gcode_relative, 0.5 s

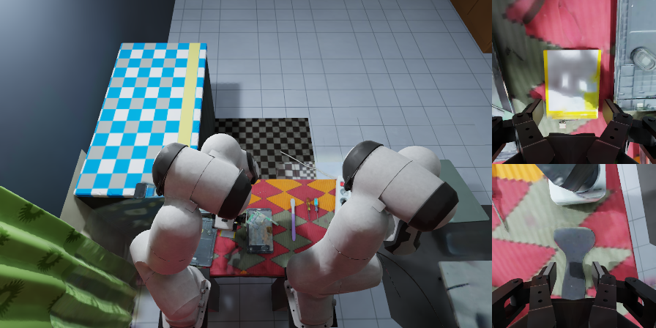R 176 -376 42, 0 0 -100, -28 -96 0, 42. L 247 72 14, -1 0 -100, 16 99 0, 69. Camera -118 20 1156, 49 -2 -87, -1 -100 1

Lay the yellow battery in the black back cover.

T1 G91 G1 X0.0 Y0.0 Z0.0 A0.0 B0.0 C0.0 S42.3
T2 G91 G1 X-0.2 Y0.0 Z0.5 A0.1 B0.0 C0.0 S18.8
